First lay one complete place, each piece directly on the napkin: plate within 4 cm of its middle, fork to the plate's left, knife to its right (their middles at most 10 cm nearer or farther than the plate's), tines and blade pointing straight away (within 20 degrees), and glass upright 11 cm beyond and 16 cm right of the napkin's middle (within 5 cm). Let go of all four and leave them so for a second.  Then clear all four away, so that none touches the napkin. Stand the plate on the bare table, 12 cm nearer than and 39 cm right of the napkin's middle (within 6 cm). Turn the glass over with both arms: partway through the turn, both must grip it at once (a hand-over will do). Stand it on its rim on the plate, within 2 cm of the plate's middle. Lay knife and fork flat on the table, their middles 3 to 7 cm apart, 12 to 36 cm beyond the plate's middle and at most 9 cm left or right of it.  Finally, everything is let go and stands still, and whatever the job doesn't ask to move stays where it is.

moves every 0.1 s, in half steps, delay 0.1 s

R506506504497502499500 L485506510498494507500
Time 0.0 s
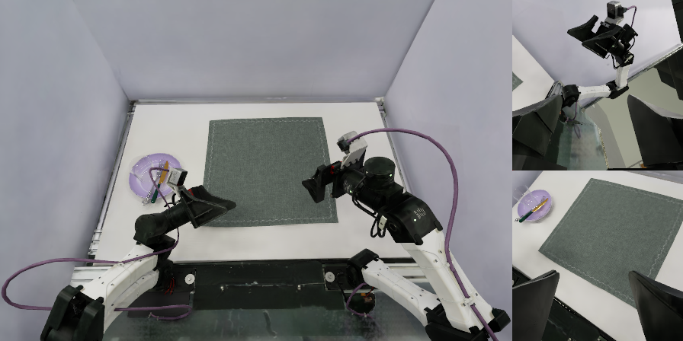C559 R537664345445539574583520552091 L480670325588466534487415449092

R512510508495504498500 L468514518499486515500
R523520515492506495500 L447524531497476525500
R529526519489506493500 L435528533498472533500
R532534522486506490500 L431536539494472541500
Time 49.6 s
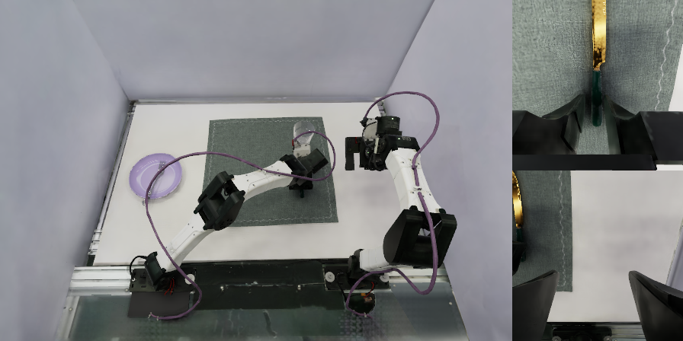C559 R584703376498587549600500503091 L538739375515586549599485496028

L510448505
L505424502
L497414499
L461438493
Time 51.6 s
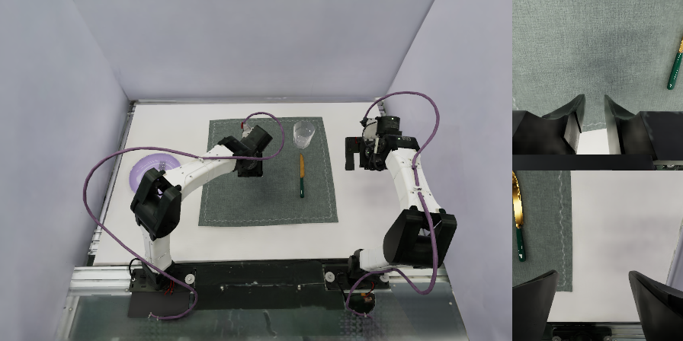C559 R584703376498587549600500503091 L491716375508588546600492498028

L423502495497512499500
L437500496499510498500
L436498501501510497500
L436500501499512498500
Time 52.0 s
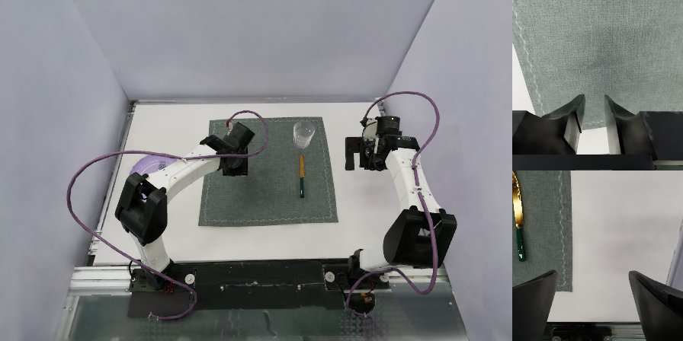C559 R584703376498587549600500503091 L479715374507589545600494498028

L422506497497512499500
L437506498499510498500
L437508496499512498500
L436508494499514498500
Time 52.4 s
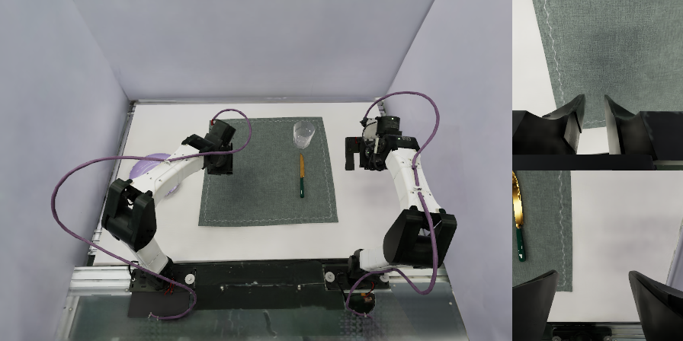C559 R584703376498587549600500503091 L467714374505589544600495498028

L424510497497514499500
L435508499497512499500
L439508497499512498500
L437514492497514499500
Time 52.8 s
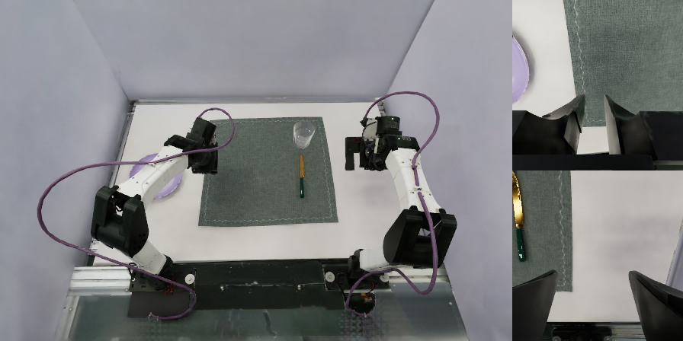C559 R584703376498587549600500503091 L455713375505590544600496497028

L423516488496514500500
L436514494497512499500
L438514494498514501500
L438518489496516500500
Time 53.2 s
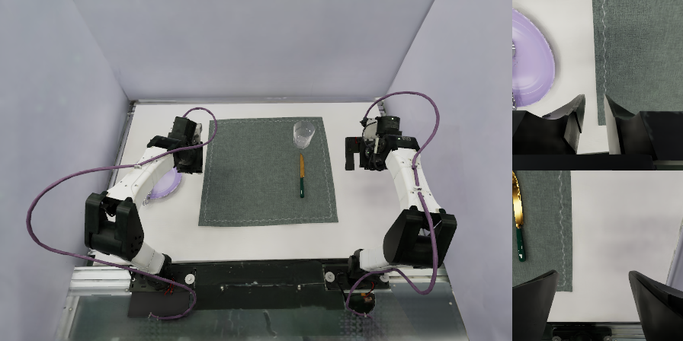C559 R584703376498587549600500503091 L442713375503590544600498497028

L425520488494516500500
L436518490496514500500
L437520487496514500500
L439522485495516498500
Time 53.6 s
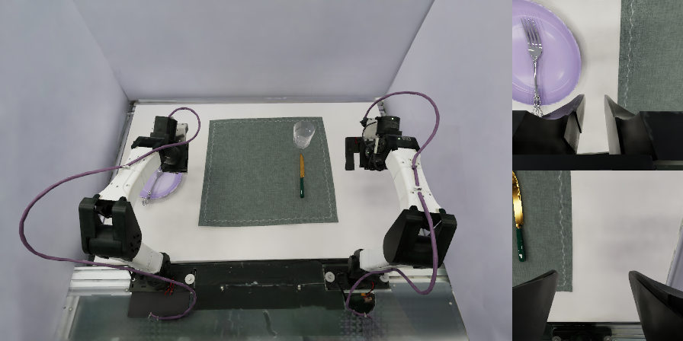C559 R584703376498587549600500503091 L430714375501590543600500497028

L426524485495516498500
L439522487495514498500
L444524487495516498500
L449526489495516498500
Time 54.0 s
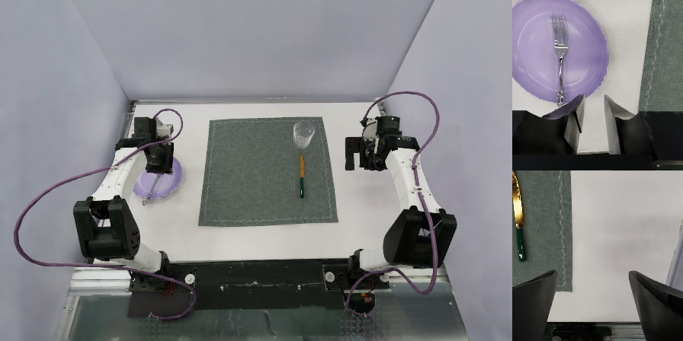C559 R584703376498587549600500503091 L416714374500591542600502496028

L447528490494516496500
L448530492494514496500
L468530495493514494500
L480530499493514494500
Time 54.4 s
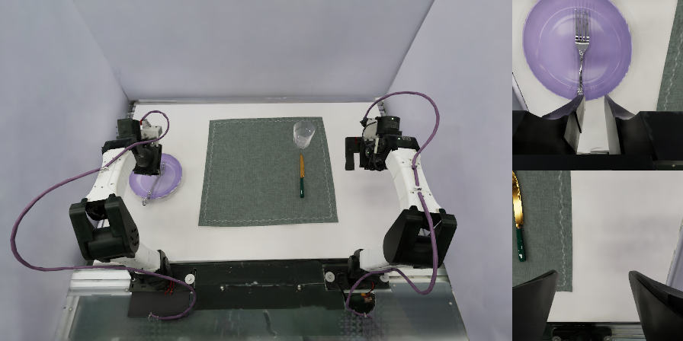C559 R584703376498587549600500503091 L407715372498591541600504495028

L485526501495514493500
L484522504497512493500
L485518506498510494500
L488516507500510494500
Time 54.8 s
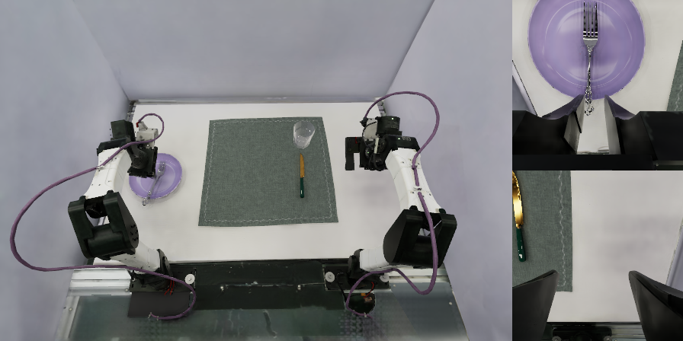C559 R584703376498587549600500503091 L403717371499592539600504493028

L490516508500510494500
L490516508499510492500
L491516510499508492500
L497516510499508492500
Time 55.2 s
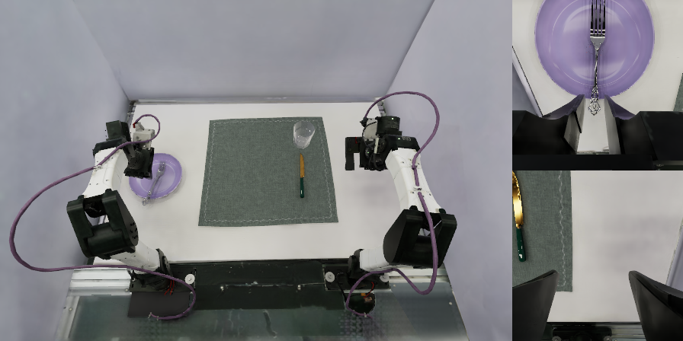C559 R584703376498587549600500503091 L400717371498592539600505492028

L505514509499508492500
L509514507501508491500
L510514509501508491500
L510514509501508491500
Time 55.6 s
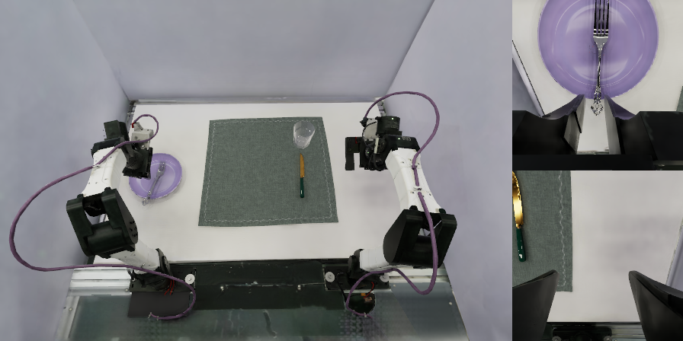C559 R584703376498587549600500503091 L400717371499592539600505492028

L507512508502506493500
L505508507500504496500
L502502506
L500500506
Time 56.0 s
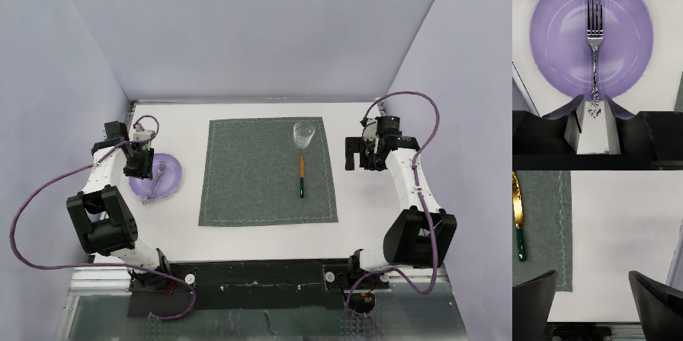C559 R584703376498587549600500503091 L401719372503593538599501489028

L498500505
L498498505
L497498503
hold
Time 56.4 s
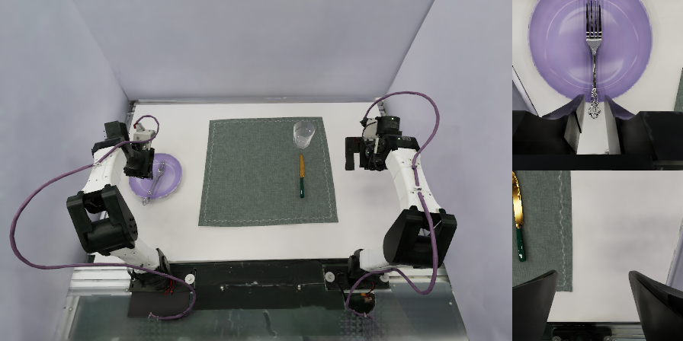C559 R584703376498587549600500503091 L401719372503592538599501489028

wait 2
L497524503
L498546505500502500500
L498566507
L499576498
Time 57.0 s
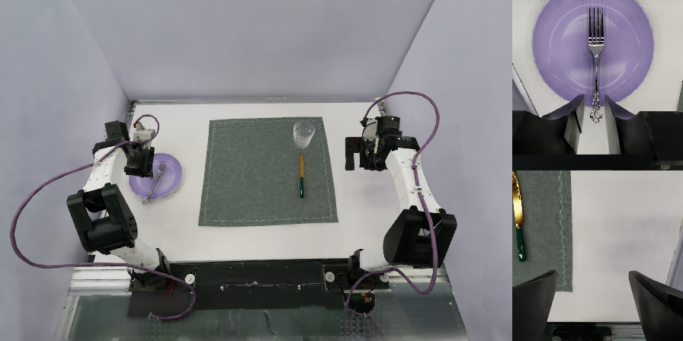C559 R584703376498587549600500503091 L400722374503592540599502488028

L501568497
L501544497
L502536499
L503534497
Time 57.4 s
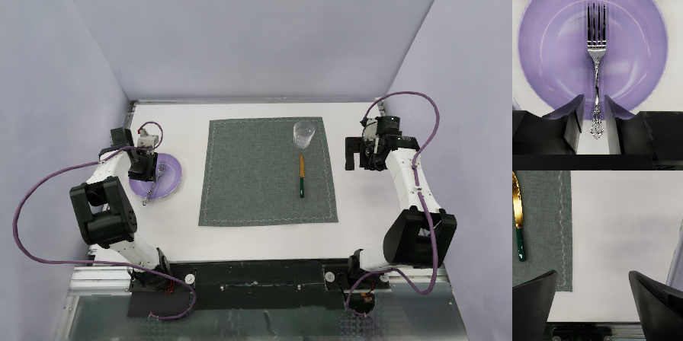C559 R584703376498587549600500503091 L400729375503592540599502488028

L505538492
L506540487
L508536486
L507534489
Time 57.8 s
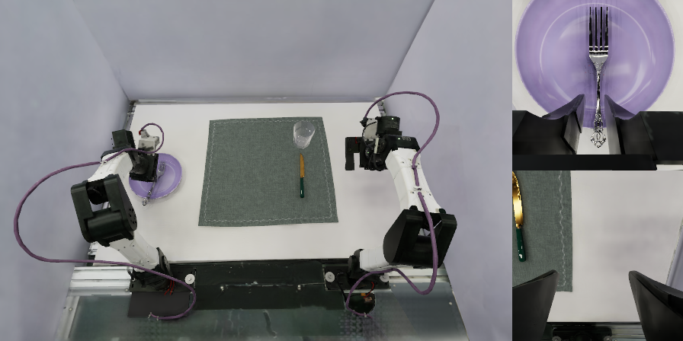C559 R584703376498587549600500503091 L400732376503592540599502488028

L507534489
L508532486
L509528484
L509522484
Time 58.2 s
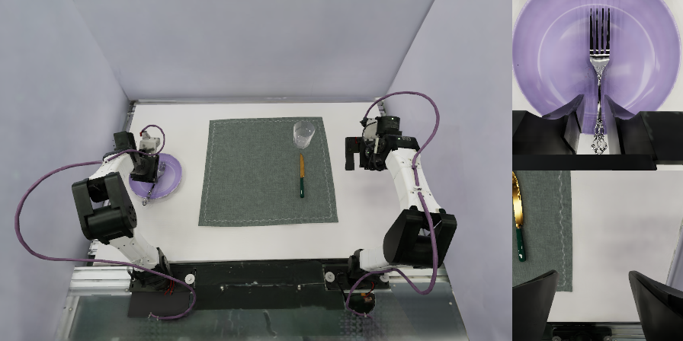C559 R584703376498587549600500503091 L400735376503591541599502488028

L509518484
L509518484
L510518481495502498500
L510518481495502498500
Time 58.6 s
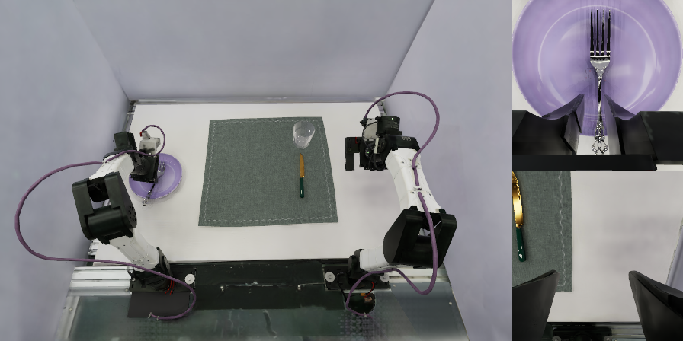C559 R584703376498587549600500503091 L400735377503591541599503488028

L509516484495502498500
L505508492
L504502499
L504502499
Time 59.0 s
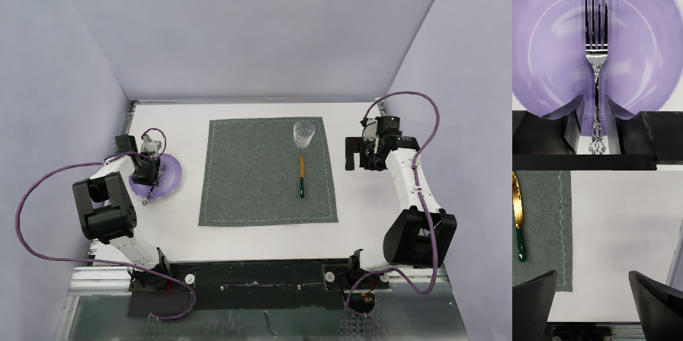C559 R584703376498587549600500503091 L400737375504592539599501488028

hold
hold
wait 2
L500498500500500500472
L500498500500500500472
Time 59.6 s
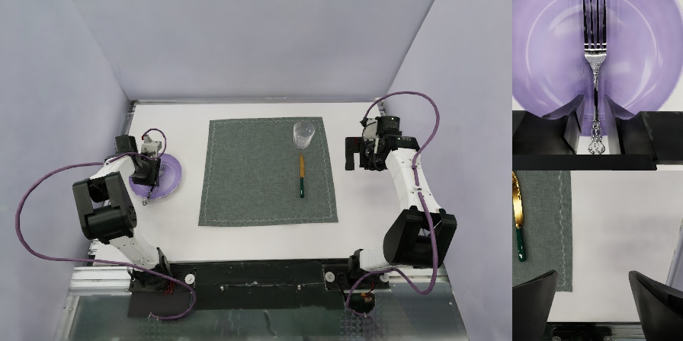C559 R584703376498587549600500503091 L401737374504592539599501487018

L500498500500500500483
hold
hold
hold
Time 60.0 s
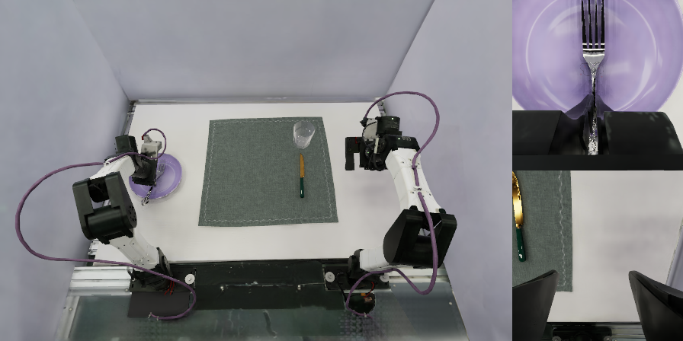C559 R584703376498587549600500503091 L401737374504592539599501487005

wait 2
L500472500
L500444500
L513412501
L524382506504498500496
L550396509509494501496
L577424507509492501496
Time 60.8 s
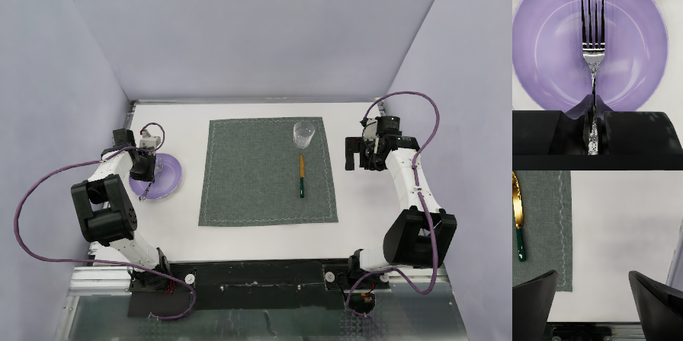C559 R584703376498587549600500503091 L403726376505591540599501486005

L592458501504488500496
L590480500503484501496
L584490501503480501496
L580494502507476502496
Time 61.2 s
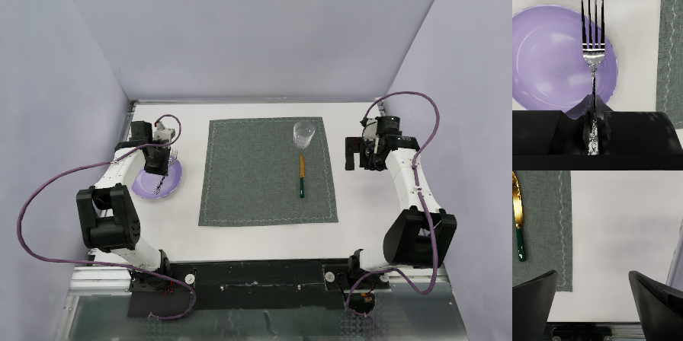C559 R584703376498587549600500503091 L419723377506591541599501484005

L556490507510478503496
L554488514514478503496
L557486521516476503496
L571486523516476503496
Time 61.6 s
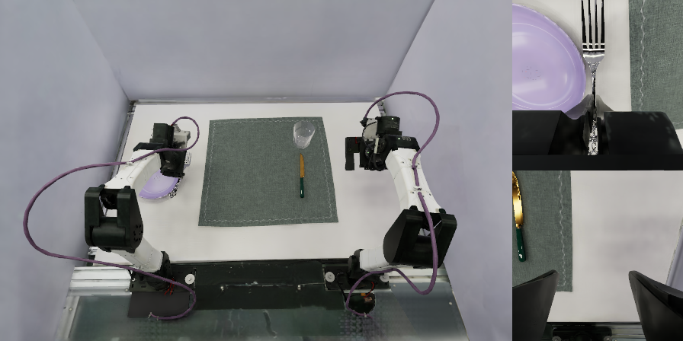C559 R584703376498587549600500503091 L430724377504591541599501488005

L559486520516480503496
L559490520516480503496
L559492525516478503496
L572496526514476503496
